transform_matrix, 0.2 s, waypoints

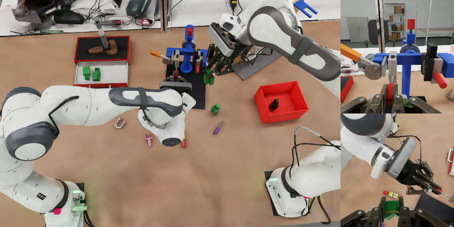R 349 -140 465, -23 53 -82, 92 39 -1, 25. L 447 -30 313, 96 -13 -26, -13 -99 0, 13. Camera -164 24 1267, 41 -2 -91, -6 -100 -1
right matrix: -0.317 0.920 -0.230 0.349 0.755 0.392 0.526 -0.140 0.574 -0.007 -0.818 0.465; gripper: 0.025
left matrix: 0.257 -0.129 0.958 0.447 -0.032 -0.992 -0.125 -0.030 0.966 0.001 -0.259 0.313; gripper: 0.013

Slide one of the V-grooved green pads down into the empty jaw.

right matrix: -0.257 0.948 -0.188 0.372 0.777 0.318 0.543 -0.126 0.574 -0.006 -0.819 0.482; gripper: 0.000
left gripper: 0.000
